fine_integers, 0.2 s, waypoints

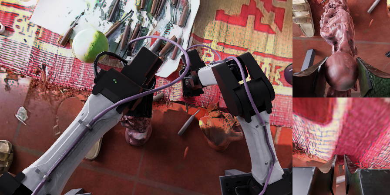R 334 -170 22, 6 14 -99, -4 -99 -14, 12. L 260 33 361, 9 -11 -99, -23 -97 9, 50. Camera 179 11 1090, 15 -2 -99, -12 -99 0
33405,-17035,2191,-30022,705,-929,1215,25968,3260,36066,30188,-3501,1486,5014

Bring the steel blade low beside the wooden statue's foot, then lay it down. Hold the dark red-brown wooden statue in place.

32314,-12869,5038,-28710,112,-2213,0,26053,2977,36262,30032,-3630,1661,986
